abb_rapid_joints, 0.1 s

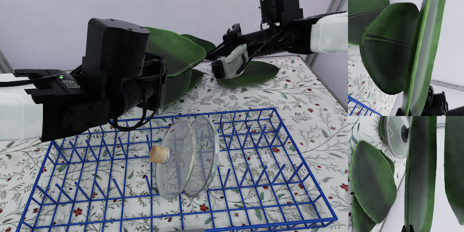R joints 17 127 103 -9 -43 -108, 530 -115 182, 38 83 -41, 26 33 91, 2. L joints -50 113 86 2 -23 -100, 422 2 215, 84 -39 -38, 35 -16 92, 4. Camera 37 -11 486, 69 -1 -73, -6 -100 -3
T_ROB_R: MoveAbsJ [17.1,127.1,102.6,-9.1,-43.0,-108.1], vmax, fine, tool0;
T_ROB_R: g_MoveTo 2.0;
T_ROB_L: MoveAbsJ [-50.1,113.0,85.8,2.5,-23.1,-100.1], vmax, fine, tool0;
T_ROB_L: g_MoveTo 4.5;

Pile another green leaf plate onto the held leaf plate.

T_ROB_R: g_MoveTo 0.0;
T_ROB_L: MoveAbsJ [-49.8,114.0,81.4,6.7,-22.0,-102.1], vmax, fine, tool0;
T_ROB_L: g_MoveTo 0.0;
